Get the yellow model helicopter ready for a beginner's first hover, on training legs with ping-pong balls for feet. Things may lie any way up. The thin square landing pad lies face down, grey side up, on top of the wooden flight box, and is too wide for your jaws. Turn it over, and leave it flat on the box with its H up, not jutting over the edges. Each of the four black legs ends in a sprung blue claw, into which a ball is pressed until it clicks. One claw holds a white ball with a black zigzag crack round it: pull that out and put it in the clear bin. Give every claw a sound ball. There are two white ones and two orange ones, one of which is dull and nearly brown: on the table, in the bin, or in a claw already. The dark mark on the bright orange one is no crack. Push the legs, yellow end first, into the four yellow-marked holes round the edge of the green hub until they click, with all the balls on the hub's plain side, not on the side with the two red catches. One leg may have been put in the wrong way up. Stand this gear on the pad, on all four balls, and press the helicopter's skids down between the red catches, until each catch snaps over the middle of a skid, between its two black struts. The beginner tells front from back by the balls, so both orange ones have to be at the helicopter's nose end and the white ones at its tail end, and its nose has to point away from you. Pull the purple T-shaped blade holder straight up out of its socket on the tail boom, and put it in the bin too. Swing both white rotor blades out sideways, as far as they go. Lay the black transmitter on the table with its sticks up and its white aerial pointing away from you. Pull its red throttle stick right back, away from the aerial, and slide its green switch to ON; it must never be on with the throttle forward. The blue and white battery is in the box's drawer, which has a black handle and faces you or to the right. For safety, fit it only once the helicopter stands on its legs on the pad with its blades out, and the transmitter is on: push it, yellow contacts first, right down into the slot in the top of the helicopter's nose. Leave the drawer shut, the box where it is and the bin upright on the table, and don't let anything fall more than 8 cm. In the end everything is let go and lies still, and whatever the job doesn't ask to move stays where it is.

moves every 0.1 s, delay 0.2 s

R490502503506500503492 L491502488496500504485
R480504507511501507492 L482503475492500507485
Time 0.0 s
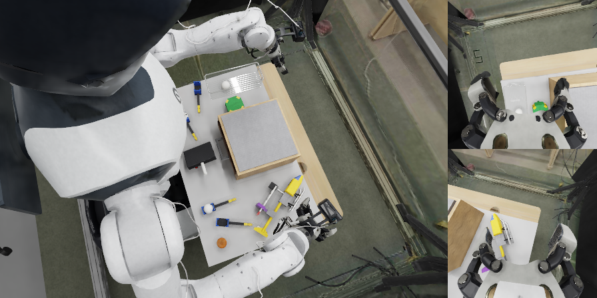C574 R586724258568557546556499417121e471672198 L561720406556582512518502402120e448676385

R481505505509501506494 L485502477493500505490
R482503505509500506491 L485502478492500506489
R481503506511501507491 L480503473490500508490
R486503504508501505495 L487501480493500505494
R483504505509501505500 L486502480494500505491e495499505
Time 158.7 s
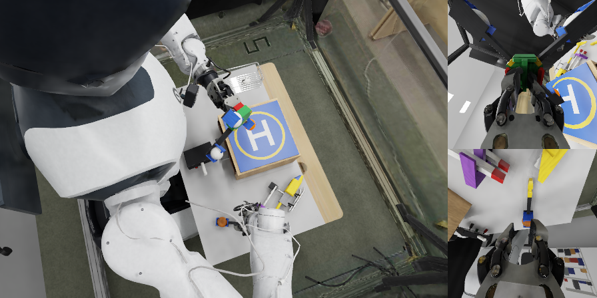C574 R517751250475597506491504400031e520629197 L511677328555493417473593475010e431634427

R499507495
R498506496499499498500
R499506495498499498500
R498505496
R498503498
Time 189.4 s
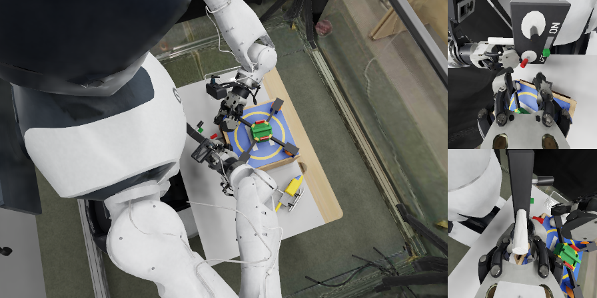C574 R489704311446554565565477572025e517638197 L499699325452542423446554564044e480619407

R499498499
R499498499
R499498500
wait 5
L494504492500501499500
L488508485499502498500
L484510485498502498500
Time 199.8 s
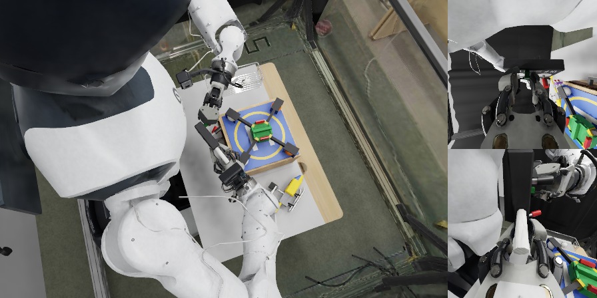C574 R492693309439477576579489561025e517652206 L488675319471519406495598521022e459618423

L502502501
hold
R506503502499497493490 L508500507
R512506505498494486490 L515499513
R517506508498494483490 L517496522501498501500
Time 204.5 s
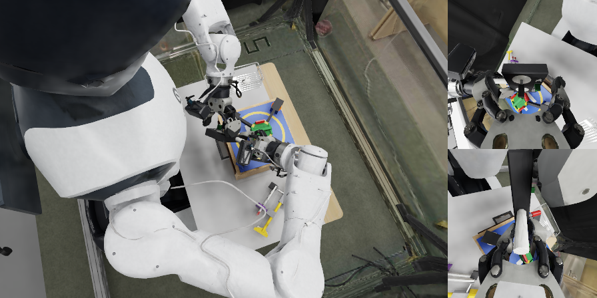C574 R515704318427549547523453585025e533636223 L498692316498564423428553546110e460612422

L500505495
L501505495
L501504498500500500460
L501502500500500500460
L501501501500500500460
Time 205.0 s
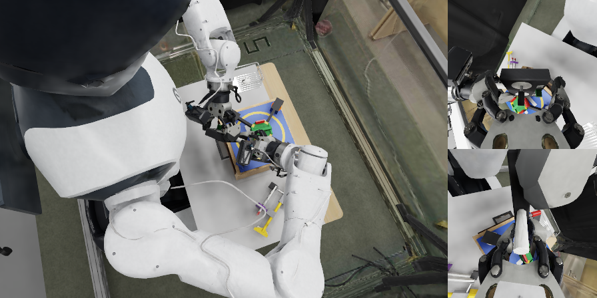C574 R515704318427549547523453585025e533636223 L498694314498564423428552546097e463613421

L501501500500500500460
L501501500500500500460
L501501501500500500460
hold
hold
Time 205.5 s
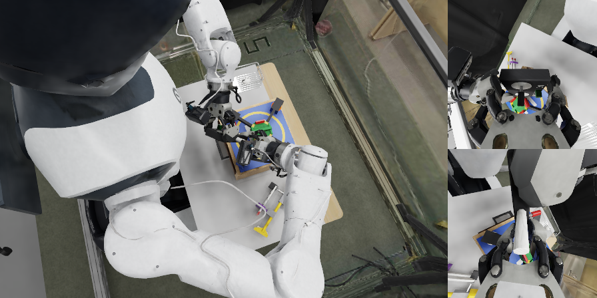C574 R515704318427549547523453585025e533636223 L498694314498564423428552546094e463614421

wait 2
R500500500500500500516
R500500500500500500516
R500500500500500500513
L498500499
L498500499
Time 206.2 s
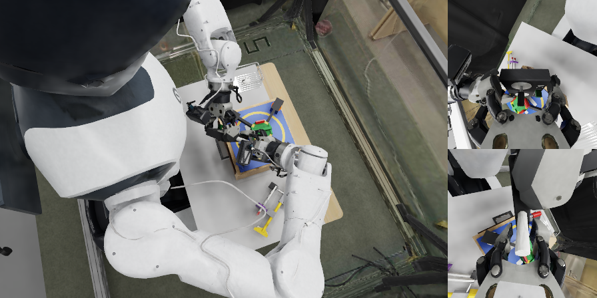C574 R515704318427549547523453585039e533636223 L498695314498564423428552546094e463614421

L498499499
hold
R511493493
R522486485
R527486484
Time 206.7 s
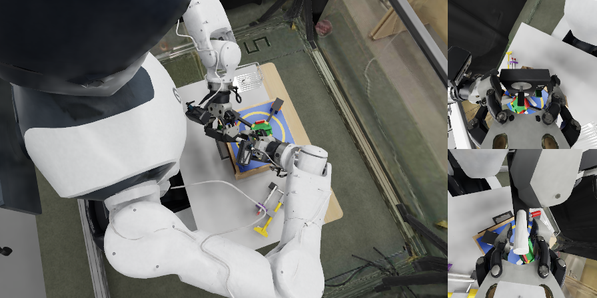C574 R516702317426548547523452585039e533635222 L498695314498564423428552546094e463614421

R525496482495507499500
R524503479491512501500
R518510479489515502500 L494497509500494505490
R512515482489516502500 L487495518500488510490
R508516483490515502500 L481501525502487512490
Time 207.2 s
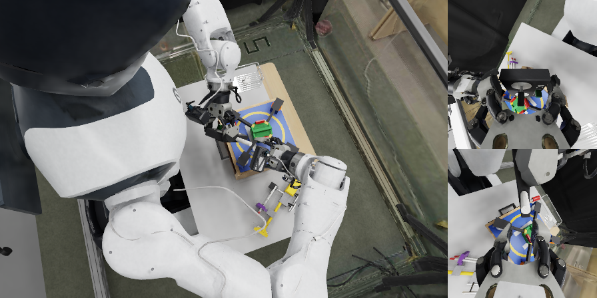C574 R528701308433553552536462585039e531631216 L497694315499564423425550543094e460613422

R508516483490514502500e494494485 L478507526504489512490
R505510489493509502500e498491493 L485507517503493507490
R506510489493508501500 L486510516505494506490
R507511488492511501500 L482515520507492508490
R506511487492510501500 L482514519506493507490e479504506
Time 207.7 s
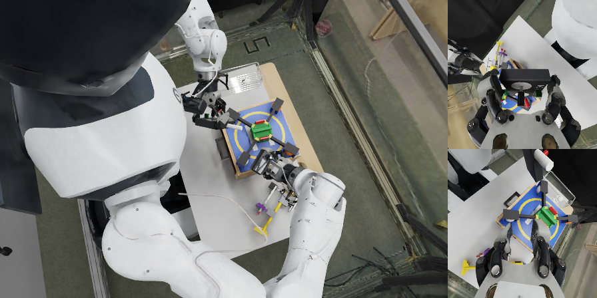C574 R532707302443560557555476580039e528630209 L489697326501569427411534531094e448613427

R505511488493510502500e498492493 L482516518507494506490e481505505
R506512488492512502500e498489494 L481520519509493506490
R507512486492510501500 L482519516507493506490
R506511487492510501500 L482520515508493506490
R507512487491512501500 L482524517510492506490
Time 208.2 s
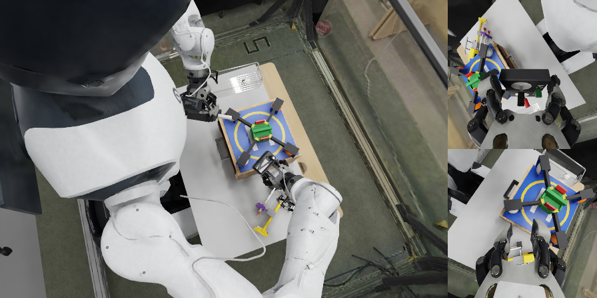C574 R535713296453567558571489570039e527627206 L480706337502578438404520522094e440614429

R505510488493509501500e500491497 L483520513508494506490
R505511487492510502500e501490499 L484521513509494505490
R508513485490512502500 L484525515511493505490
R506510489493509501500 L484520509508495505490
R506511488493510501500 L486522509509495504490
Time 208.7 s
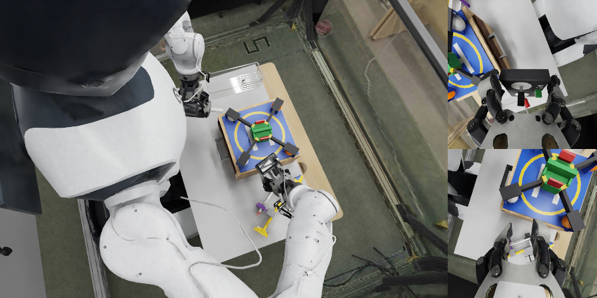C574 R538719291463574556584501555039e525625203 L473718346502589455401508511094e438616429

R508513486491513502500 L485527513512493504490
R505511488493509501500e501493501 L486521508508495504490e506513498
R506511488492509501500e502492502 L488522507509494504490e509516496
R508514485490513502500 L490528511513492504490
R505510489493509501500 L490520506508496503490
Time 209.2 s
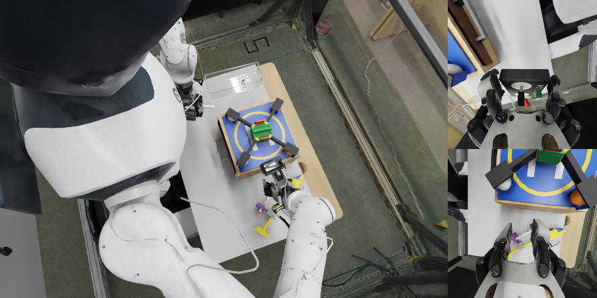C574 R542724285471581551592509537039e525623202 L467730352501596471400501500094e443622428

R504510488493509501500 L492521505508495503490
R508513486490514502500 L491529509514492503490
R509517482488515502495 L490533507515492503490
R509517482488515502495 L490533505515492503490
R509517482488515502500 L493532505515491503490
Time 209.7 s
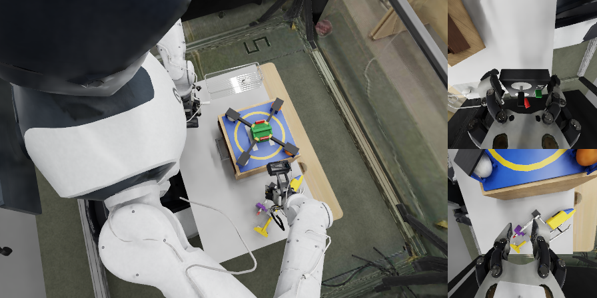C574 R545731278480588543598516513038e526623203 L462743357498600494401497486094e452633422

R509517482488515502500 L494532502515491503490
R509517482489515503500 L495532502515491502490
R508518482489515503500 L495532501515491502490e511537468
R508518481488516502500 L497519499509495502490
R508518482488515502500 L499507497
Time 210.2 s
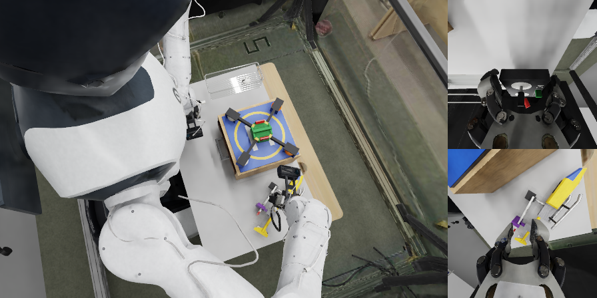C574 R550739270486595528596520481035e527624206 L459759360493597522405500468094e461648411

R508516483489514502500
R506514486491512502500e502511506
R505511489493509501500e501510505
R503507494496505501500 Le508496497
R502505495496504501500 Le509496497
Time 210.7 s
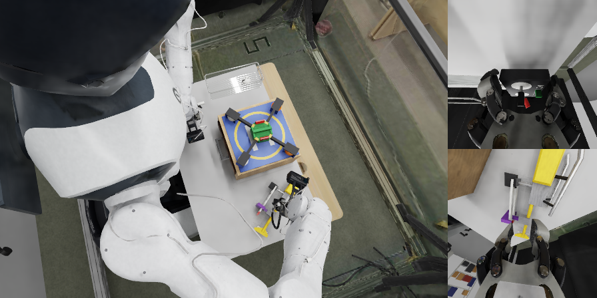C574 R554746263489598514588517455035e529627210 L459760360491597524406500467094e462652407

R503506494496505501500 L503500501
R503506494496505501500
R503505493496505500500
R503505494497505500500
R503506494497505501500
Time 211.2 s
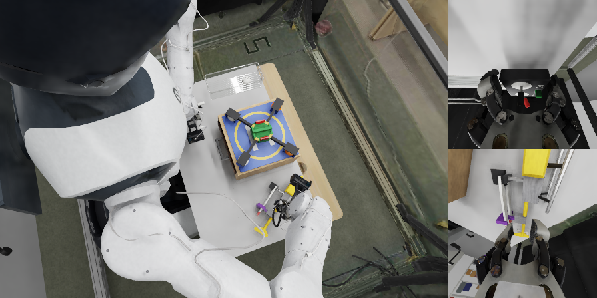C574 R555748260488599509584515447035e530629212 L459761359491597524406500467094e464651406

R502505495497503501500 Le508495497
R501502497 Le507496498
hold
hold
hold
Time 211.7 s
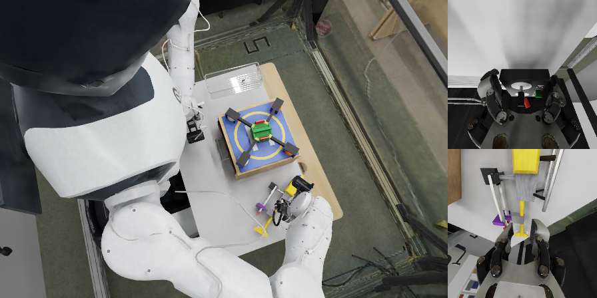C574 R556750259488599506581514443035e531630214 L460761359492597524406500467094e466651406

hold
hold
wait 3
L500502499
L500505499
L499507499
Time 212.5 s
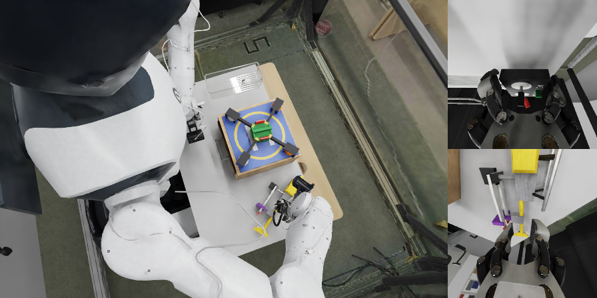C574 R556750259488599506581514443035e531630214 L460761359492597524406500467094e466651405

L498508499
L498508500
L498507500499500501490
L498507499
L498506499
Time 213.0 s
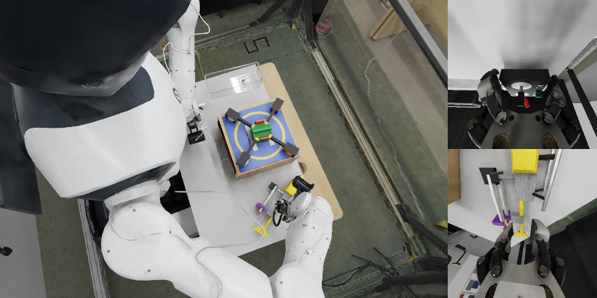C574 R556750259488599506581514443035e530630214 L460764359492597524406500467094e466652404

L498506499
L499507499
L499506499
L498504499
L498504499
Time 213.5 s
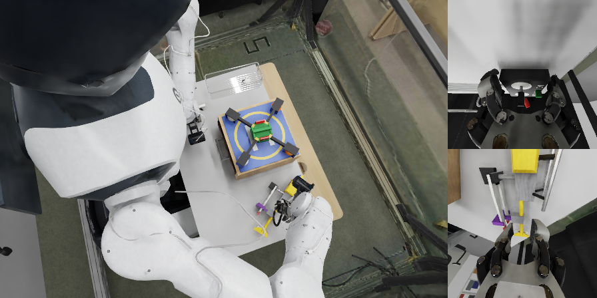C574 R556750259488599506581514443035e530630214 L460767360491597524406500467094e465654403

L499503499
L499501499
L498500498
L498500498
L498500498
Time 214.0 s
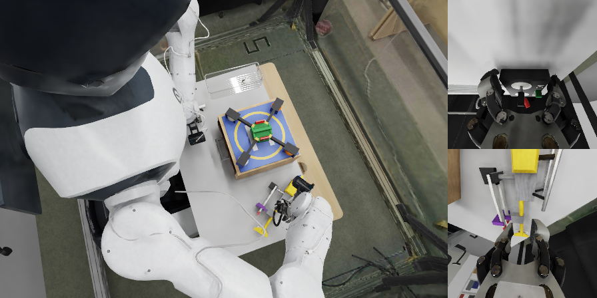C574 R556750259488599506581514443035e530630214 L460768360491597523406499467094e465654403

hold
hold
hold
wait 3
L501500500500500501517
L501500500500499501517
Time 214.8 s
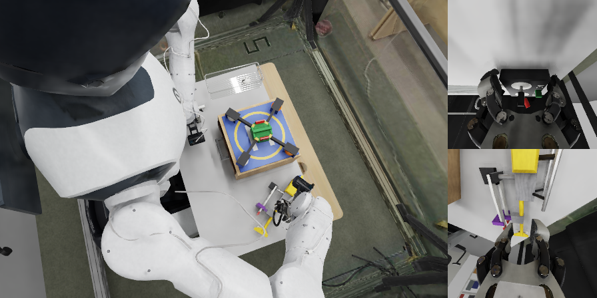C574 R556750259488599506581514443035e530630214 L459768359491597523406499467094e465654403

L501500501501499500514
hold
hold
hold
hold
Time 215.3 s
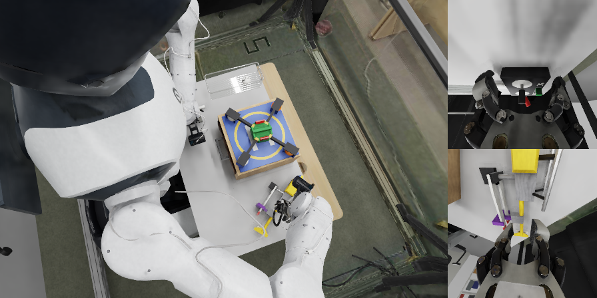C574 R556750259488599506581514443035e530630214 L460768359490597524406499466109e465653404

L501481496
L502462491
L503453489495496503500
L501453491492493506500
L500457496491490507493
L498460495489488508493
L499464497489486508495
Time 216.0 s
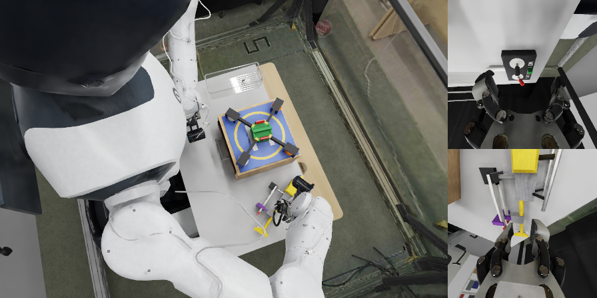C574 R556750259488599506581514443035e530630214 L457748355479597514410487459107e463644411

L501467496490486507500
L502471496491486507491
L503474496491486506491
L505478496492484506494
L505479495492484506500
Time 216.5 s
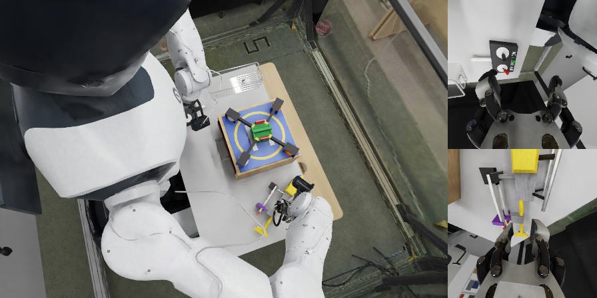C574 R556750259488599506581514443035e530630214 L455732353464592489426464443095e453634422

L507482496493484505491
L508484497493483505491
L509486496493483505495
L508488496494483505500
L508490495494483505494
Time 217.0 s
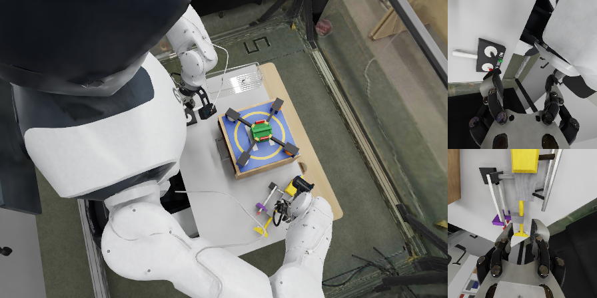C574 R556750259488599506581514443035e530630214 L457722349460585465451448430086e443630426

L508492495495482505494
L509494495495482505493
L509495495495482505500
L510496495496482504500
L510497495496481504500
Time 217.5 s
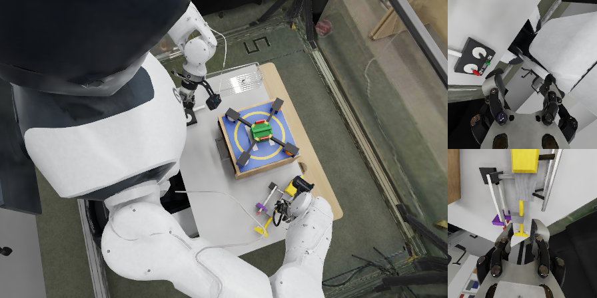C574 R556750259488599506581514443035e530630214 L461718345467576444480436426078e436628428

L510498495496481505491
L510500496497482505491
L510501495497482504495
L510501495497481505500
L510502495498482505492
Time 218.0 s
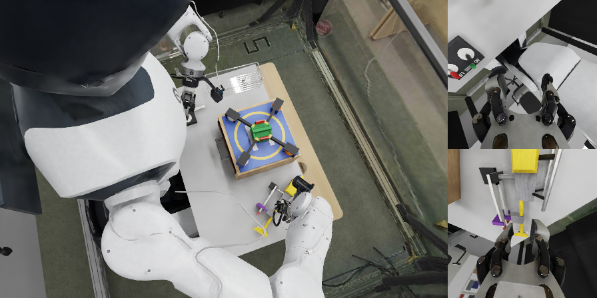C574 R556750259488599506581514443035e530630214 L466717342483569430510430429070e430628429

L511503495498482505492
L510503494497482505494
L509504494498482505500
L510505494498482506500
L510504493498482506500
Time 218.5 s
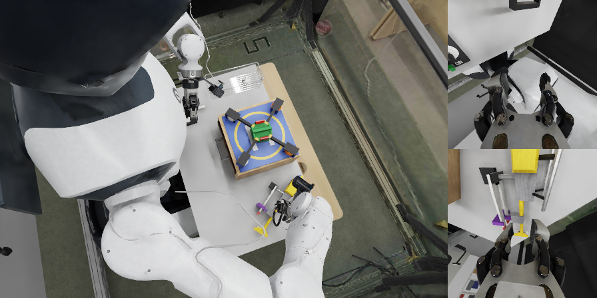C574 R556750259488599506581514443035e530630214 L472719339502565424539430441061e426629429

L510506494498482506492e491508498
L508505493498483506492e492509497
L508506493498482507495
L509506493498482507500
L509507492498483507491
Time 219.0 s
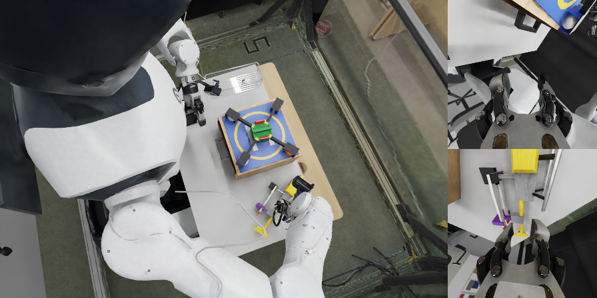C574 R556750259488599506581514443035e530630214 L478722336521564426564434461054e423632428

L508507492498484507491
L508507492497484507494
L509507492497483507500
L509508493498483508500
L508507493497484509500
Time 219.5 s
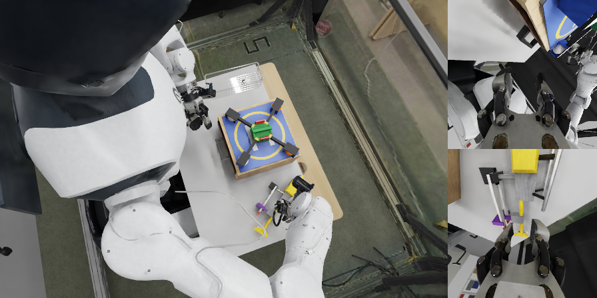C574 R556750259488599506581514443035e530630214 L484726333535565433581443487045e423637426

L508506492497484509491
L508507493497484509491
L507507493496485509495
L506507494497486509500
L504505497498491506500
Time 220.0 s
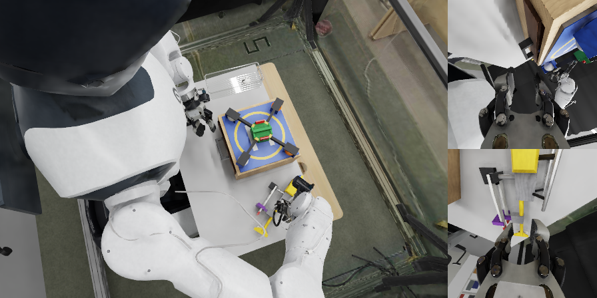C574 R556750259488599506581514443035e530630214 L488731330543569441589458516037e424643424

L504503497497492505500
L505505498498490507500
L504505497498491507500
L504504497497491506491e497510494
L504505498497491507491e496510494
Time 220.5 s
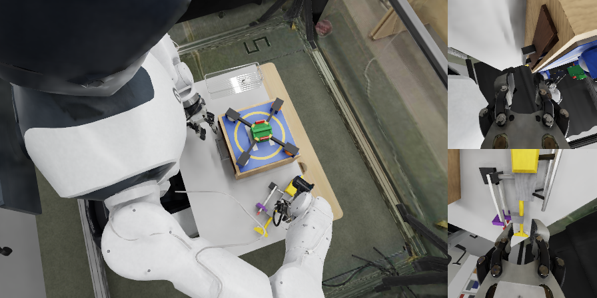C574 R556750259488599506581514443035e530630214 L490734329544572446590470533037e425648421

L504505497497490508495
L504503498498494504500
L502500499
hold
hold
